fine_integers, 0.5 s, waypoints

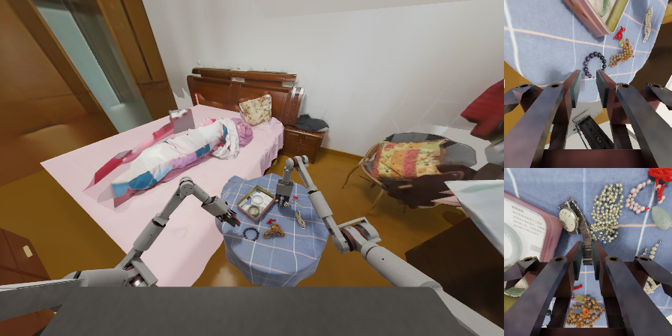R 617 -169 30, 1 0 -100, -25 -97 0, 15. L 462 85 91, -10 -55 -83, -14 -82 56, 23. Base. Camera 113 0 752, 76 0 -65, 0 -100 -1
61717,-16933,2982,-31138,3915,-73,1458,46162,8546,9096,25409,-2193,-688,2283,0,0,0

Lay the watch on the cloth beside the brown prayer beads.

60091,-17121,7391,-31339,2948,242,0,46161,8543,9096,25404,-2183,-689,2310,0,0,0
